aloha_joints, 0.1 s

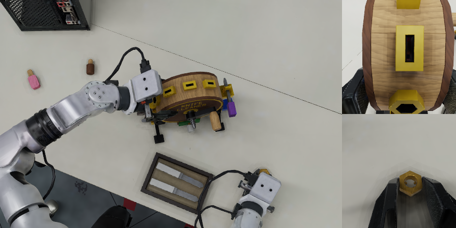R joints -2 -11 -2 -23 20 46 -13, 320 -194 9, 86 -9 -50, -10 -99 -1, 24. L joints -66 66 -49 0 -66 33 -26, 370 70 155, 48 -71 -51, -83 -55 -1, 62. Camera 105 -38 942, 28 11 -95, 37 -93 0
[-1.157, 1.147, -0.858, 0.000, -1.159, 0.583, -0.460, 0.76, -0.042, -0.195, -0.039, -0.410, 0.350, 0.809, -0.228, 0.29]

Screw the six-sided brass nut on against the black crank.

[-1.157, 1.147, -0.858, 0.000, -1.159, 0.583, -0.460, 0.26, -0.036, -0.193, -0.042, -0.409, 0.351, 0.805, -0.224, 0.45]
